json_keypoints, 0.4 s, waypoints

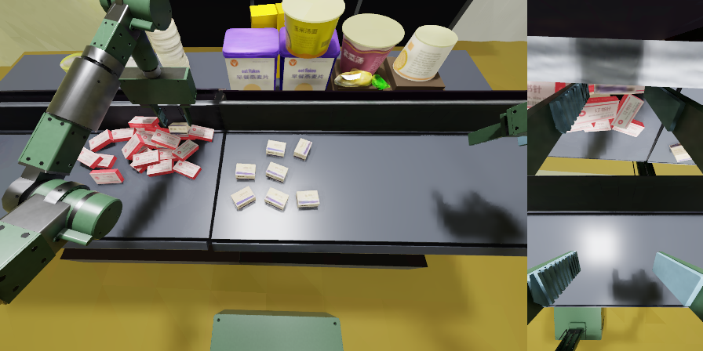R 624 -407 191, 37 0 -93, 0 -100 0, 86. L 775 300 70, -1 3 -100, 4 -100 -4, 65. Base. Head 14 41. Camera 365 34 520, 46 3 -89, 2 -100 -2
{"right": {"points": [579.7, -407.7, 302.7, 624.1, -354.5, 191.3, 623.5, -460.3, 190.8]}, "left": {"points": [775.9, 295.7, 189.8, 776.8, 257.2, 68.3, 773.3, 342.4, 71.3]}, "base": [0.0, 0.0, 0.000], "head": [0.246, 0.714]}

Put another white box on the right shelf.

{"right": {"points": [579.6, -408.3, 303.0, 624.2, -354.6, 191.9, 623.1, -460.4, 190.8]}, "left": {"points": [778.3, 295.9, 185.8, 778.7, 258.4, 64.4, 775.4, 341.4, 67.2]}, "base": [0.0, 0.0, 0.001], "head": [0.238, 0.696]}
